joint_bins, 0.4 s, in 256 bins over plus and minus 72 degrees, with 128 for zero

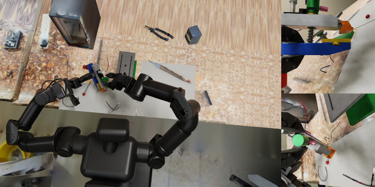R joints 37 -152 -58 -119 53 -20 2, 397 116 199, 26 70 -66, -94 35 1, 39. L joints 22 70 30 -126 -50 -37 -17, 447 215 134, 67 -63 -39, 21 67 -72, 26. Camera -20 -146 1445, 28 3 -96, 13 -99 0

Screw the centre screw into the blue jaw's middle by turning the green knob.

128 128 128 129 127 127 127 0 128 128 128 128 128 128 128 0
